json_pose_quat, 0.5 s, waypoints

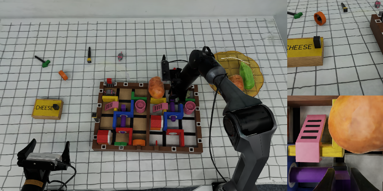R 360 -139 81, -9 31 -95, 99 -4 -11, 14. L 172 281 132, 93 -8 -37, -11 -99 -5, 102. Camera 0 -2 866, 42 -3 -91, -4 -100 2
{"right": {"position": [0.360, -0.139, 0.081], "rotation": [0.145, -0.717, -0.678, -0.074], "gripper": 0.014}, "left": {"position": [0.172, 0.281, 0.132], "rotation": [0.009, 0.825, -0.059, 0.562], "gripper": 0.102}}

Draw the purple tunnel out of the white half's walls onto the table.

{"right": {"position": [0.351, -0.140, 0.083], "rotation": [0.093, -0.721, -0.675, -0.128], "gripper": 0.000}}
